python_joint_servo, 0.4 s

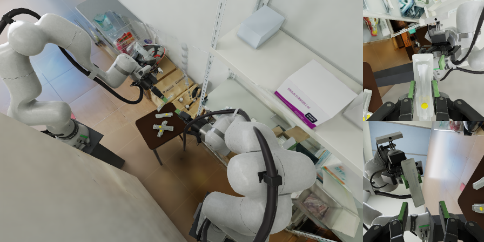R joints -8 13 41 -151 132 119 -88, 357 -48 961, 24 96 -16, 10 -19 -98, 54. L joints 31 32 -59 -133 -75 131 77, 390 53 973, -22 -94 -27, -38 -17 91, 29. Camera -24 -264 1938, 33 17 -93, 46 -89 0
right.servo_j([-0.139, 0.227, 0.716, -2.628, 2.302, 2.074, -1.535])
right.gripper.move(0.054)
left.servo_j([0.549, 0.553, -1.031, -2.314, -1.316, 2.294, 1.338])
left.gripper.move(0.029)

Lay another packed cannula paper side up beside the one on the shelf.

right.servo_j([-0.089, 0.230, 0.752, -2.643, 2.471, 1.884, -1.740])
right.gripper.move(0.053)
left.servo_j([0.678, 0.627, -1.102, -2.369, -1.519, 2.150, 1.472])
left.gripper.move(0.000)
